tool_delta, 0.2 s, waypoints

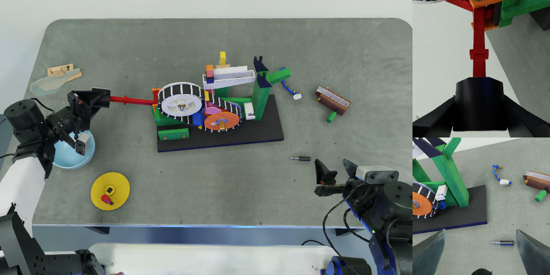R 278 649 239, -22 45 87, 95 28 10, 69. L -276 648 416, 61 25 75, -35 94 -2, 46. Camera 851, -1 90 43, 100 1 0

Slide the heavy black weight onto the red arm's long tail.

R500500500500500500501 L501489504502499503454
